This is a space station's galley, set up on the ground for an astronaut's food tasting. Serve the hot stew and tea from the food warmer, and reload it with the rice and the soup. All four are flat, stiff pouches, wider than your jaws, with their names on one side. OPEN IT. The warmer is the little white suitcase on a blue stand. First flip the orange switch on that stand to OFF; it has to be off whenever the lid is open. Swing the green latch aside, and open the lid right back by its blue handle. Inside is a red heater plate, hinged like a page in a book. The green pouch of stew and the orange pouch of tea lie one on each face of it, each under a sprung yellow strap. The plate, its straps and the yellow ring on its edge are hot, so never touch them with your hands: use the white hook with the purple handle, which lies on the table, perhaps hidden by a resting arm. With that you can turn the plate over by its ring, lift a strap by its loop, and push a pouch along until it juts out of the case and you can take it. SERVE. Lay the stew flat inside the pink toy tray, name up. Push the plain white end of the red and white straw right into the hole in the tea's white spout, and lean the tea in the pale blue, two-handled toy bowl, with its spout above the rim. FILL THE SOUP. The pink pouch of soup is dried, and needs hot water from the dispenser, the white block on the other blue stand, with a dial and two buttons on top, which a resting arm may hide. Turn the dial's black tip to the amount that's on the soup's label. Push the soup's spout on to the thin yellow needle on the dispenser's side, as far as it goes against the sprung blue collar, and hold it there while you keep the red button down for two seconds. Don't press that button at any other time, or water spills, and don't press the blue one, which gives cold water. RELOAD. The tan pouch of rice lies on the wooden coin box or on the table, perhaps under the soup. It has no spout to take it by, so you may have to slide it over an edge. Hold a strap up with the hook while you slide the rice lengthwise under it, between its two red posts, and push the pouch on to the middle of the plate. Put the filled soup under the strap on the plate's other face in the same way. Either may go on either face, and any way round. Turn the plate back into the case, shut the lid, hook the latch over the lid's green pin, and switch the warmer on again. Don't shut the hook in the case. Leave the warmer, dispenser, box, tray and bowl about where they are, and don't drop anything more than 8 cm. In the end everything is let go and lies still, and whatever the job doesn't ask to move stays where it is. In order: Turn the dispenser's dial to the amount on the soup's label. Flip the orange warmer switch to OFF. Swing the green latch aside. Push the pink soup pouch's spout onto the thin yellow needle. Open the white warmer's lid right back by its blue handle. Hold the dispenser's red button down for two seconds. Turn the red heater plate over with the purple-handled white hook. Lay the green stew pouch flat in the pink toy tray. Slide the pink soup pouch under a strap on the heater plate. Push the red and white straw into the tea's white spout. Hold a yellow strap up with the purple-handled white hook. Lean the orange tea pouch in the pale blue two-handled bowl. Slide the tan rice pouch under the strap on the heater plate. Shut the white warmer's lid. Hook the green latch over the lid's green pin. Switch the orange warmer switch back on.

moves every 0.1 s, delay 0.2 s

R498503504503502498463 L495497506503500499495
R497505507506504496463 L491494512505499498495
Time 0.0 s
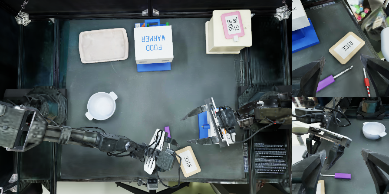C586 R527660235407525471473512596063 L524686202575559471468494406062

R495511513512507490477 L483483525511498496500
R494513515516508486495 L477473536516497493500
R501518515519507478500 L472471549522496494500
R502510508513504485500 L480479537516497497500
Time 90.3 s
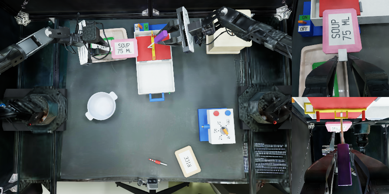C586 R507671312414549488514501401021 L463685306568574503509497400015

R502483501 L518500502
R500480501 L513499501
R499478501 L509497500
R499481501 L505497500
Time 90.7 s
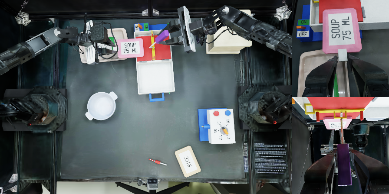C586 R509670312415551487515500401021 L468687307568574503509496400015

R498484501 L505496499
R498485501 L505496500
R498486501 L505496499
R498486501502500502490 L504497500
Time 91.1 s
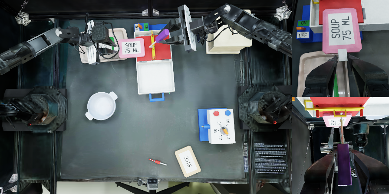C586 R509668312415551487515500401021 L469687307568573503509497400015

R498486501502500502490 L502498500
R499489501
R499493501
R499496501
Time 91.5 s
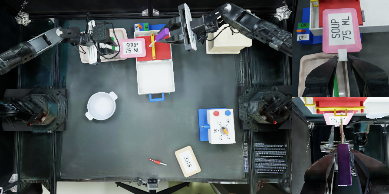C586 R508666312415551488515501401021 L469686307568573503508497400015

R500498500
hold
hold
hold
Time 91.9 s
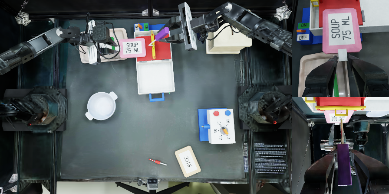C586 R508665312414550488515501401021 L469686307568573503508497400015

hold
L505499500
L509499500
L515500499499500501490
L517501500
L520501500
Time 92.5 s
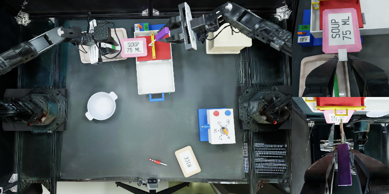C586 R508665312414550488515502401021 L471686307568573503508497400015

L521502501500501501490
L523501500
L523501501
L522501501
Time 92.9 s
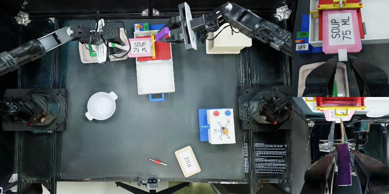C586 R508665312414550488515502401021 L478686307568574502508496400015

L521501501
L519501501
L518501501
L516500501
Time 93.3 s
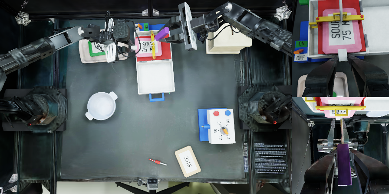C586 R508665312414550488515502401021 L486686308567574502508496400015

L515500501
L509499500
L504499500
hold
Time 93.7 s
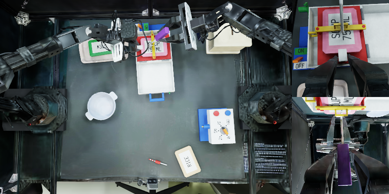C586 R508665312414550488515501401021 L491687308567574502507496400015

hold
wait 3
L500500500501500501518
L500500500500500501518
L500499501500500500514
